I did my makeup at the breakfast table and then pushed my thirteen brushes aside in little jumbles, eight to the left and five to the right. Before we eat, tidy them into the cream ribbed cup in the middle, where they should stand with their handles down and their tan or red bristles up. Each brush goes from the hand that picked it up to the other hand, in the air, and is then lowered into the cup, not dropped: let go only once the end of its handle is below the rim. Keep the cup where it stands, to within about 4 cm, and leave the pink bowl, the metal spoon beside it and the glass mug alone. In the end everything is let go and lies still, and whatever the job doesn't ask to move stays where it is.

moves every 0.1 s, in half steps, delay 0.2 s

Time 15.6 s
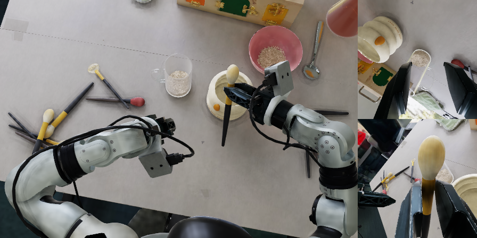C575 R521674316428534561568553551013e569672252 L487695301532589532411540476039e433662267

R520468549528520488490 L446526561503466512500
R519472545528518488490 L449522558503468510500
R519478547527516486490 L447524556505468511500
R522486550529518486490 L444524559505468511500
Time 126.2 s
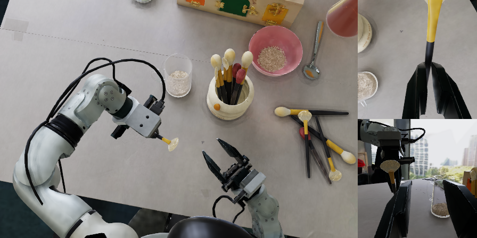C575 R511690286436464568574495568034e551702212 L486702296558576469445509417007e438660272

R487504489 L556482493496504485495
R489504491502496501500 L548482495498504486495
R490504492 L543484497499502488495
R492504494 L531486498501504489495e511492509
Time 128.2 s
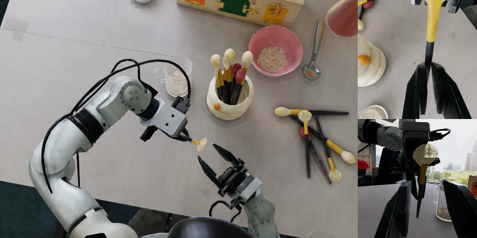C575 R509691284434461565572493569034e550703212 L501699294568564463445511417007e443662276

hold
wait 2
R499500502503500503500
R497502505504500505500
R487498514504500507500
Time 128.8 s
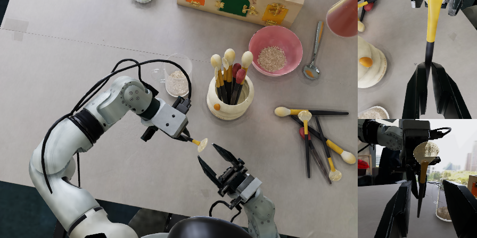C575 R509691284435461565572494569034e549703213 L501699294568564463445511417007e443662276

R481490520507498511500
R477488523506498507500
R479490520
R481490515
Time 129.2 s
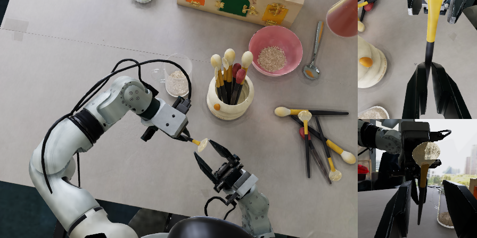C575 R506689287436456563572495569034e547704216 L501699294568564463445511417007e443662276

R485492514
R490496509
R493496506
R497498503501500502466
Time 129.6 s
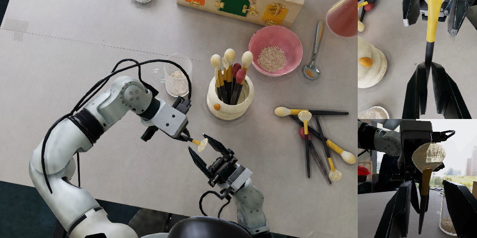C575 R504688289436455562572495570034e546704218 L501699294568564463445511417007e443662276

R497498503501500502466
R499496502501500502480
R499496502502500499494
R499496502502500499494
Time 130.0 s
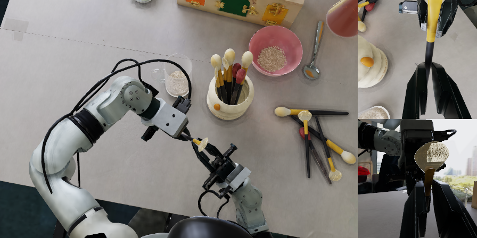C575 R504688289436455562571495570007e545704219 L502699294568564464445512417007e443662276

R499496502500500500494
L498502499498500501534
L498502499498500501534
L496498501500500500524
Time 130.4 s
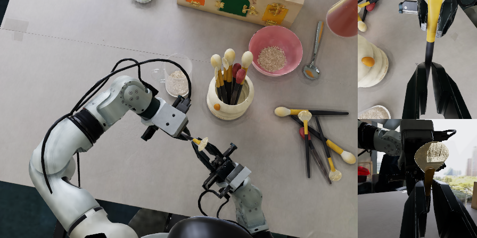C575 R504688290436456563572495570007e545704219 L501699294568564464445511417015e443662276

L493494504500500500506
L486486508
L479480514
R502502501 L474474520
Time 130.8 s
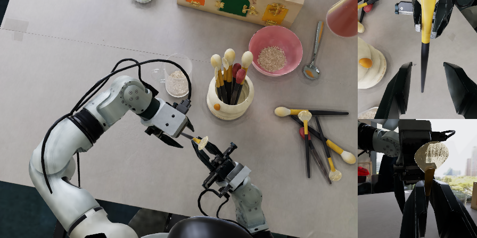C575 R504688290436455563572495570007e545704219 L500698293567564462443510418039e443661276

R505502505498498499494 L474472520502496499500
R524496527486496495494 L477476521499484498500
R541490551474494495494 L479480520497474497500
R546472562463498496494 L482492517495464491500
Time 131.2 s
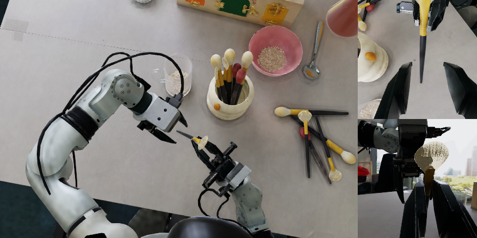C575 R505687292434459563570496571007e549703221 L496694297569563465448511415039e440659274

R543464565458504497494 L484504511494460485500
R529472544468504498494 L489506507496472487500
R526468541468508498494 L491506507498474484500
R527462546462514498494 L488510508499468480500
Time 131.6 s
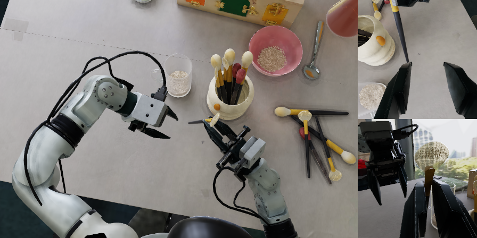C575 R511682302433475570570509571007e555700228 L493694298579557478466511406039e436658269

R527448553457518495494 L479518508497460476500
R527450553455518494494 L481516507500462471500
R534456555455520488494 L481514507501462473500
R541460557456520483494 L477514506499460473500
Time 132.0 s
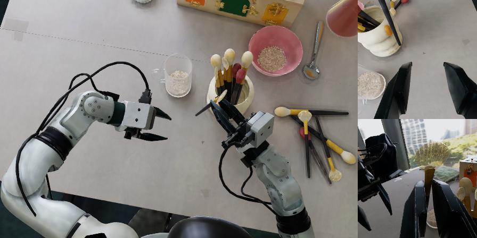C575 R513673310438491578576520562007e558695237 L490698298588547493486511402039e432658265

R552478560464518477494 L474510503497460476500
R563498563471514471494 L474508503498460478500
R555506547483510478494 L480504503500472485500
R545508535491506484494 L477502500499470488500
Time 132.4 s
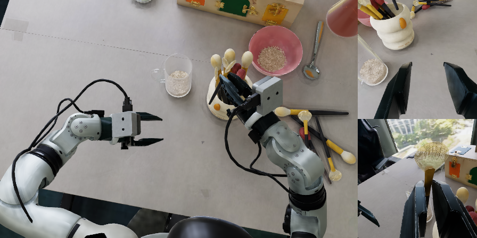C575 R521668321448519583585518550007e561684250 L486701299593533516514510401039e429658260

R537508527498502486494 L468502498497462488500
R531498523502504491494 L462498496493456489500
R518490514 L465490495493454489500
R512486507 L463482494490454492500
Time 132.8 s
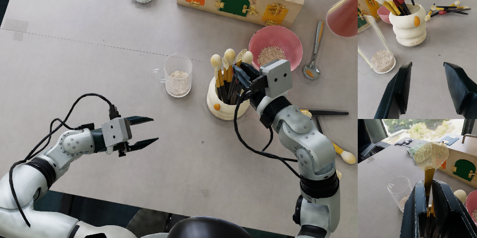C575 R525671324450526582586513549007e563679252 L482700298590527534533508406039e428655256

R510484506 L462480490488454495500
R510484506 L466476491487458499500
R512484507 L472480489488466501500
R510486506 L476484490490472503500
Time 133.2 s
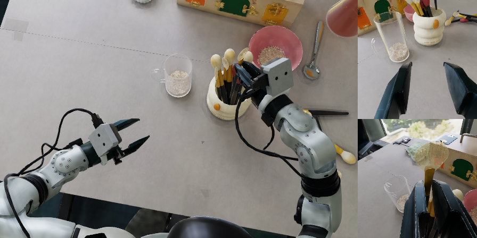C575 R525671325450526582586513549007e564679253 L476695298579526556557503418039e428648253

R507490504 L478492489490478503500
R505494503 L483496490490482503500
R502496501 L483498490490484503500
L483498490491486505500
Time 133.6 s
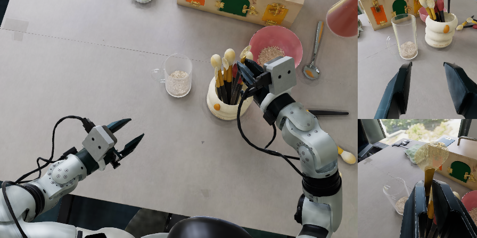C575 R526670325451524583587513548007e564678253 L474690297570528565568500427039e430640250

L481498491491486505500
L481500493491486505500
L483504492493488504500
L486508494493492504500
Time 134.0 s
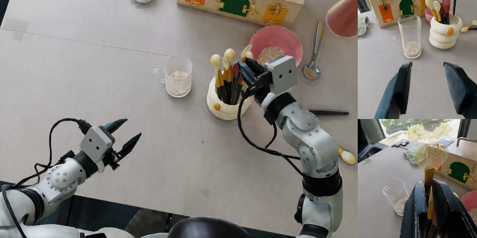C575 R526670325451524584587513548007e564678253 L473688297566529569572500431039e431637249

L488512493495496504500
L488514493495498504500
L490514492495498505500
L490514492495498505500
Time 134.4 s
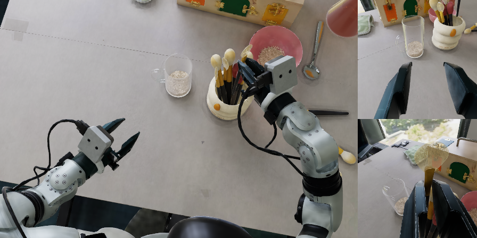C575 R526670325451524584587513548007e564678253 L472688297564530571574499433039e432636248

L493510496
L495506497
L497504497
L499504498
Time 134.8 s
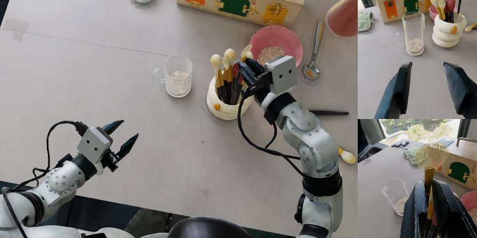C575 R526670325451524584587513548007e564678253 L471689296564532570575499433039e432636248

hold
hold
hold
hold
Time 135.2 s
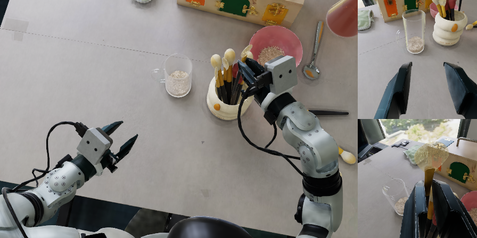C575 R526670325451524584587513548007e564679253 L471689296563533570575499433039e432635248

R500510500
R499518498
R499538496
R498554494
R496560493
R494560493
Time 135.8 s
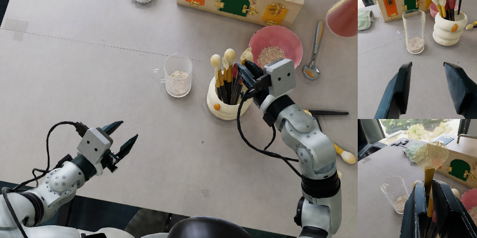C575 R527675325451525584587513547007e564681250 L471689296563532570575499433039e432635248

R494558493
R494558493
R494554493
R495550495
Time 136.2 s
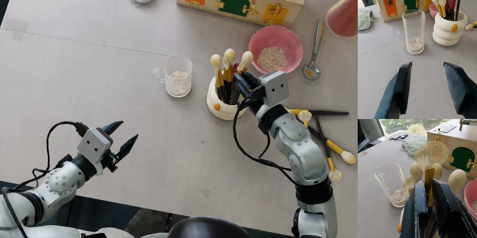C575 R526685324451525584587513547007e564686246 L471689296563532570575499433039e432636248

R496536495500498500515
R497528497500498500515
R497518497500498500511
R499514498
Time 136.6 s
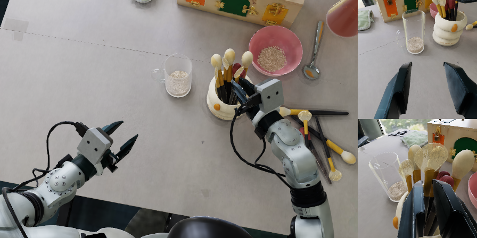C575 R526691323451524584587512548020e563689244 L471689296563532570575499433039e432636248

R497508497
R497508497
R504502484
R511496474
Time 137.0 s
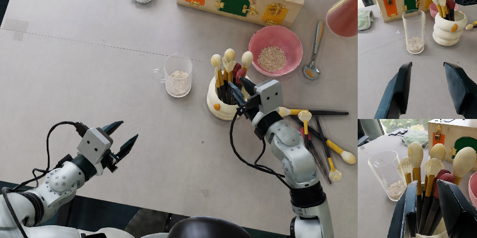C575 R526692323451524584587512548021e563689243 L471689296563532570575499433039e432636248

R525484456498502501500
R534476443498504501500
R543488438493510498518
R550506441488514495519
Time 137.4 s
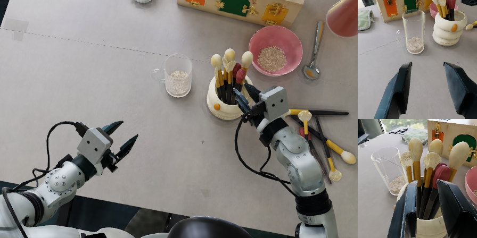C575 R531690315452526584588511546025e567690237 L471689296563532570575499433039e432636248

R550518447486516495510
R552524448484518494500
R555528450483520492500
R558532447483520492500
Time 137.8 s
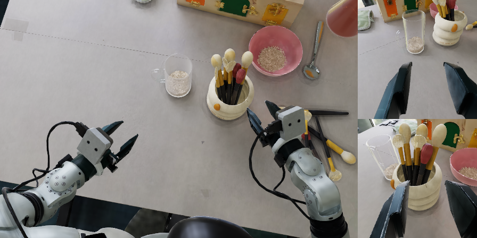C575 R541694306463535586593511536039e571690228 L471689296563532570575499433039e432636248

R539522462488514495500
R542520464488516495500
R548528458486518494500
R560538448481522491500
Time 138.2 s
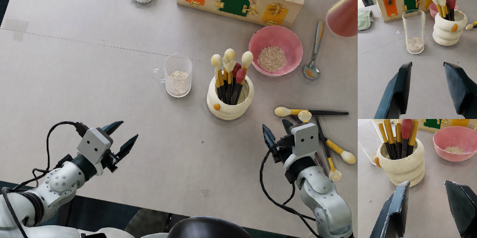C575 R548697300471542586596509527039e573690221 L471689296563532570575499433039e432636248

R542524464486516494500
R542522464488516493500
R550530455484518494500
R560538446481522491500
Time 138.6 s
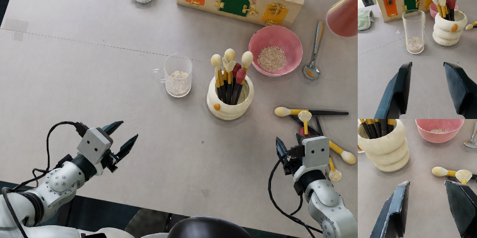C575 R556702294483550585598507516039e573689214 L471689296563532570575499433039e432636248

R543526461488516493500
R538522465488514495500
R537522467488514495500
R538524467488514493500
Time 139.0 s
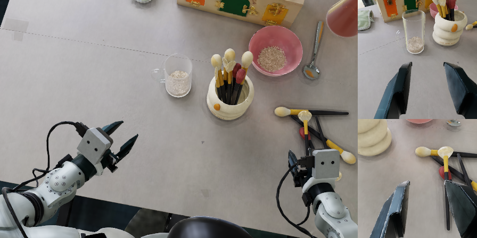C575 R564707287493558581600504506039e573688208 L471689296563532570575499433039e432636248

R531522471490512494500
R528518474490510494500
R525514479493508496500
R522514482493506496500
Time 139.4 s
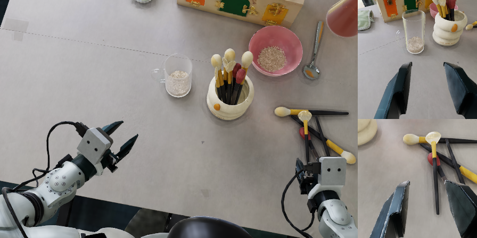C575 R569710282500562578600501499039e573687205 L471689296563532570575499433039e432636248

R519514480493506498500
R520514482493508498500
R520514482493508498500
R518514483493508498500
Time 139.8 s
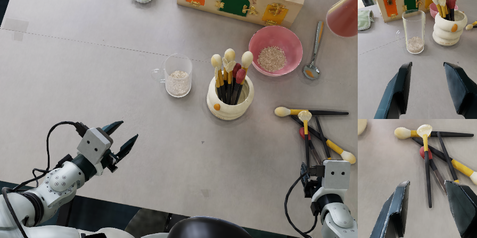C575 R571711280503564577600500496039e573686204 L471689296563532570575499433039e432636248

R514514484493506498500
R511512487495504497500
R509510489
R508510490
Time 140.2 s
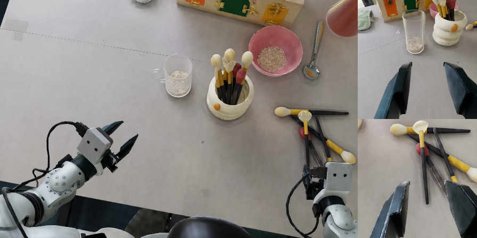C575 R572712280505565576600499495039e573686203 L471689296563532570575499433039e432636248

R506508492
R506508492
R505506495
R503504495
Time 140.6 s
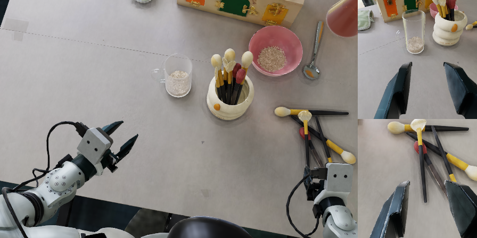C575 R573712279506565576600498494039e573686202 L471689296563532570575499433039e432636248

hold
hold
hold
hold
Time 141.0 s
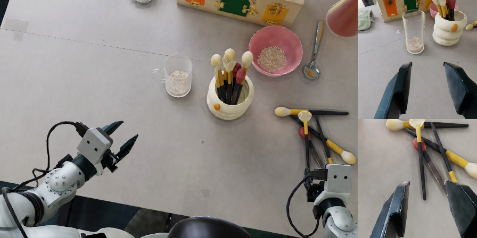C575 R573713278506566575600498494039e573686202 L471689296563532570575499433039e432636248

R499500504499496498484
R498502509501492496484
R498518523502486491491
R495532535501484489500
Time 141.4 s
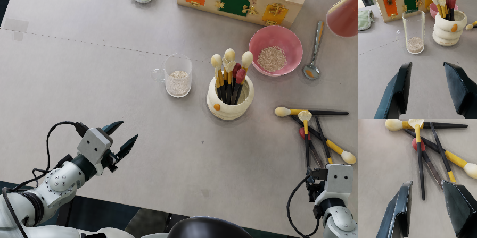C575 R574713279506566575600496495024e573686203 L471689296563532570575499433039e432636248

R498550538500488492500
R498560532499492496500
R499558525
R498550521
